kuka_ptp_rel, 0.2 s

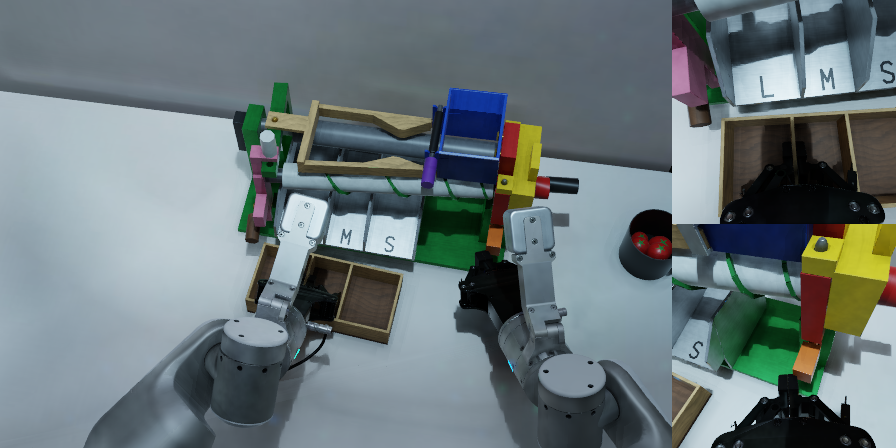R joints 40 31 -53 -81 59 26 -19, 627 -101 58, 81 31 -50, 35 -94 -1, 0. L joints -34 16 42 -86 -65 45 48, 586 95 25, 71 -7 -70, -10 -100 0, 3. Camera 103 -15 1043, 48 8 -87, 15 -99 0

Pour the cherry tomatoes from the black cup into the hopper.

L: PTP_REL {A1 -0.83, A2 -2.98, A3 -0.25, A4 2.55, A5 0.11, A6 -1.21, A7 2.41}
L: GRIP(0.0)
